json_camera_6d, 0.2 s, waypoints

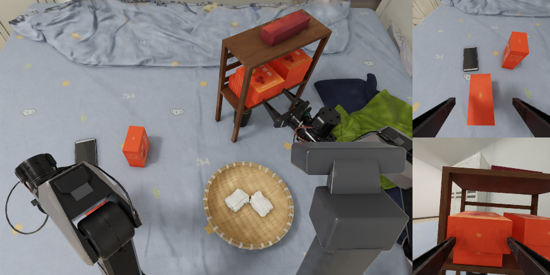R 212 -122 807, -53 -73 43, 85 -47 24, 71. L -338 143 731, -11 8 99, 99 -12 11, 80. Camera 876, 2 -53 -85
{"right": {"position": [0.212, -0.122, 0.807], "rotation": [-0.027, -0.493, -0.870, 0.850, -0.469, 0.239], "gripper": 0.071}, "left": {"position": [-0.338, 0.143, 0.731], "rotation": [-0.128, -0.990, 0.065, 0.986, -0.120, 0.115], "gripper": 0.080}}

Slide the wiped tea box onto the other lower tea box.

{"right": {"position": [0.207, -0.124, 0.810], "rotation": [0.017, -0.525, -0.851, 0.850, -0.440, 0.289], "gripper": 0.072}, "left": {"position": [-0.348, 0.147, 0.742], "rotation": [-0.152, -0.986, 0.063, 0.982, -0.144, 0.123], "gripper": 0.081}}
